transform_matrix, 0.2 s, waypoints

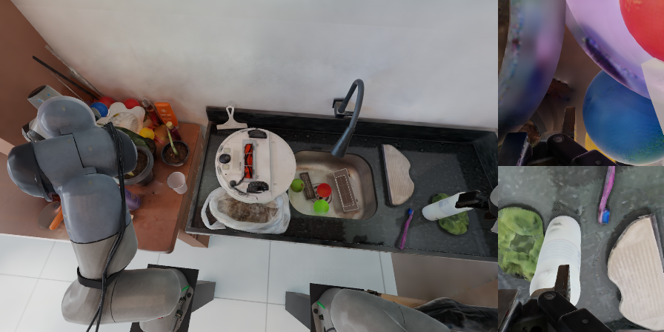R 311 -612 287, 16 -6 -98, 33 94 0, 75. L 500 677 56, -10 -23 -97, -7 97 -22, 81. Camera 66 18 949, 44 5 -90, 10 -99 0
right matrix: -0.930 0.329 0.165 0.311 0.325 0.944 -0.056 -0.612 -0.174 0.002 -0.985 0.287; gripper: 0.075
left matrix: -0.992 -0.072 -0.100 0.500 -0.048 0.973 -0.226 0.677 0.114 -0.219 -0.969 0.056; gripper: 0.081

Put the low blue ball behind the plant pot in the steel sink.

right matrix: -0.930 0.329 0.166 0.311 0.325 0.944 -0.056 -0.612 -0.175 0.002 -0.985 0.287
left matrix: -0.992 -0.073 -0.098 0.499 -0.050 0.973 -0.227 0.676 0.112 -0.221 -0.969 0.059; gripper: 0.055
